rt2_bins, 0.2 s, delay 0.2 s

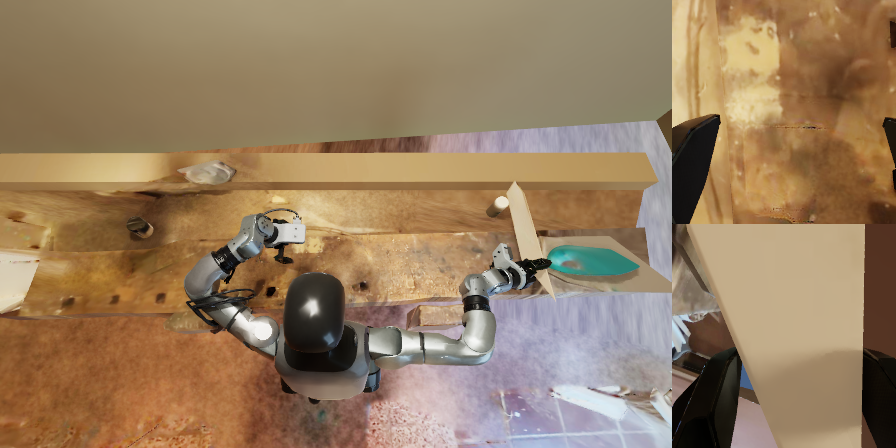R 208 -554 144, 31 -90 -31, 33 -21 92, 52. L 259 108 102, -1 -42 -91, -100 1 1, 81. Camera -40 -36 1045, 37 2 -93, 4 -100 -1

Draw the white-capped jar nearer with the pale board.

0 130 138 126 129 127 137 145 128 128 128 128 128 128 0
